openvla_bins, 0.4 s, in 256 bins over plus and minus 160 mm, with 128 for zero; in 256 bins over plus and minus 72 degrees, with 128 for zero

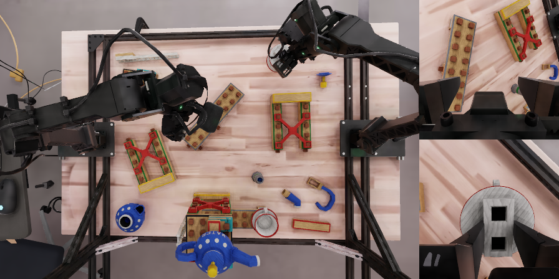R 237 -263 740, -25 -13 96, 69 -72 8, 30. L -10 -80 614, 58 2 82, 73 43 -53, 76. Camera 850, -5 0 -100

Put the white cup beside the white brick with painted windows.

80 159 51 121 71 134 52 143 95 55 87 189 120 79
